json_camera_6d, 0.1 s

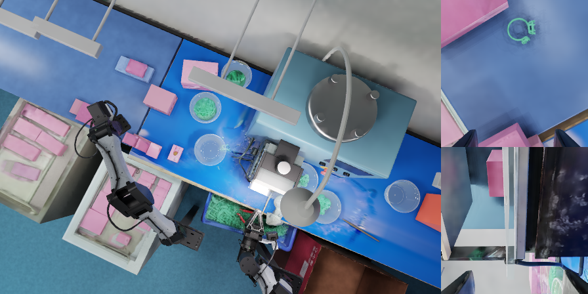R 145 254 1009, 29 -95 10, 1 11 99, 49. L -421 -84 1091, -19 -13 97, 80 -59 7, 43. Camera 1174, 0 -10 -100
{"right": {"position": [0.145, 0.254, 1.009], "rotation": [0.956, 0.292, -0.041, 0.009, 0.111, 0.994], "gripper": 0.049}, "left": {"position": [-0.421, -0.084, 1.091], "rotation": [-0.568, -0.795, -0.214, 0.802, -0.593, 0.073], "gripper": 0.043}}

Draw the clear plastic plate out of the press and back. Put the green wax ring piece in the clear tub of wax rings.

{"right": {"position": [0.145, 0.254, 1.009], "rotation": [0.956, 0.292, -0.041, 0.009, 0.110, 0.994], "gripper": 0.048}, "left": {"position": [-0.428, -0.096, 1.104], "rotation": [-0.790, -0.512, -0.336, 0.501, -0.856, 0.127], "gripper": 0.042}}
